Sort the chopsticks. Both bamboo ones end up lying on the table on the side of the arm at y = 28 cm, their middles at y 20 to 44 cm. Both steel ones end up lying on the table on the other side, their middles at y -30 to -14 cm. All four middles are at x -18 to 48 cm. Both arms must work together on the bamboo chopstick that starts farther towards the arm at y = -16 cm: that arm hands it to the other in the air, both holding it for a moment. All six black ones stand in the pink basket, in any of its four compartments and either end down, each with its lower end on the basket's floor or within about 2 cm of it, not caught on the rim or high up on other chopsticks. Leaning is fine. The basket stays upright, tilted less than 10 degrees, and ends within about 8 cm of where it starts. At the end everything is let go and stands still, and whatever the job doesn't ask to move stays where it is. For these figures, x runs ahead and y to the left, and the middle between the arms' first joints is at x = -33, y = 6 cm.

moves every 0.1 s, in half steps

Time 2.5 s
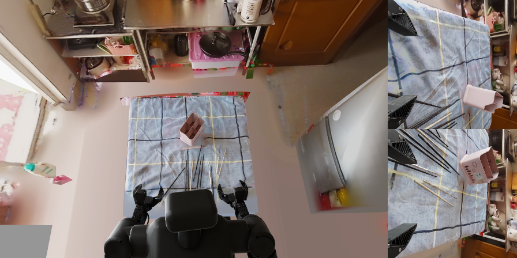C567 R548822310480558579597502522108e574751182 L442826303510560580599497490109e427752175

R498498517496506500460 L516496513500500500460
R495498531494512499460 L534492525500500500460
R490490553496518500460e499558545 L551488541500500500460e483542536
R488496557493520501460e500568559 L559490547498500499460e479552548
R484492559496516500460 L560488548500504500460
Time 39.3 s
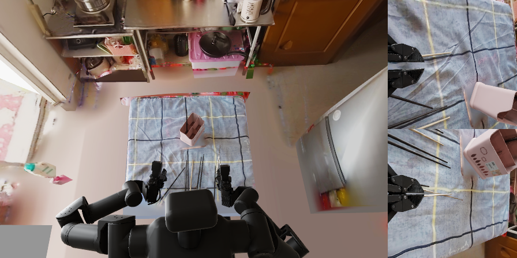C567 R538830325494576564600500509004e599768225 L454830322505581558599502488015e379752246

R559516520 L532500490493520501500
R575518525499502497498 L538500489490522502500
R547512514e513490498 L522496498496512503500
R536524513e502496496 L530498495495518502500
R538542514 L542504486489528503500
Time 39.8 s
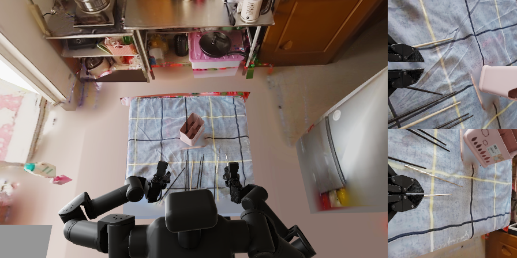C567 R550835329494576564600500509004e603765225 L461831319513586550596503471015e381753251

R536542510 L550504488489532503500
R520530504 L550504488490532502500
R504516500497500501514 L544506490490528502500
R500506500499500502514 L538506493492524502500
R499498502500500500512 L531508494494518503500
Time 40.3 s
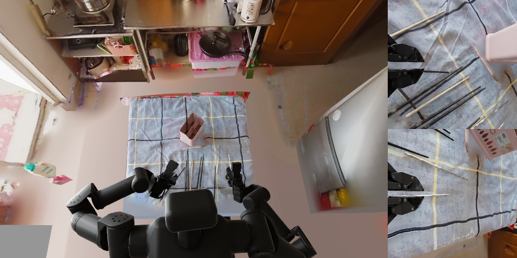C567 R554840330494577563600500509013e604764225 L472833315521590538586501448015e386755260

R501496503500500500505 L524508493495516502500e520516518
R502480501 L515504497496510500500
R501466503 L506500501
R501466503 L505500498
R500474500 L505500498
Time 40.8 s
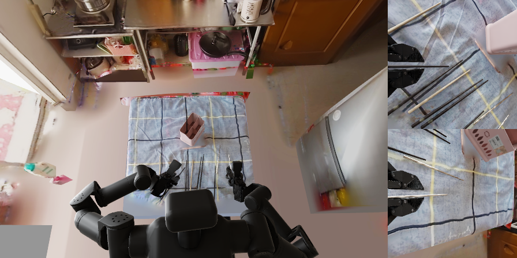C567 R554835330494577563600500509016e605763225 L474833315523591534583500444015e388757262

R502480501 L504500497
R502484501 L503502499500502500500
R502484501
R500484500 L503500499
R500484500 L503500499
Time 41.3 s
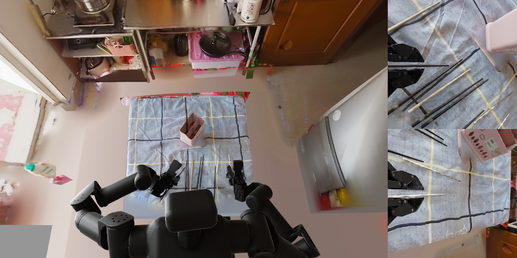C567 R554831330494577563600500509016e606762225 L474834314523591534582500443015e389757262

R500488500
R502492501
hold
hold
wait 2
L510510512
